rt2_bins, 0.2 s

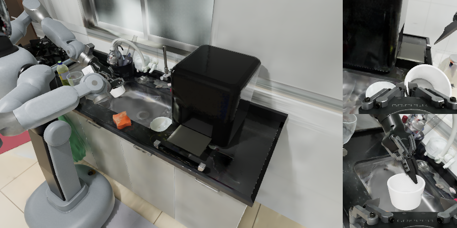R 234 -363 373, 67 45 -59, 72 -57 39, 101. L 312 -322 341, 6 -90 -43, -98 -13 14, 7. Camera -348 -1084 989, 62 41 -67, 54 -84 -1

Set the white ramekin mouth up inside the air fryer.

0 138 136 117 129 127 128 1 128 128 128 128 128 128 255
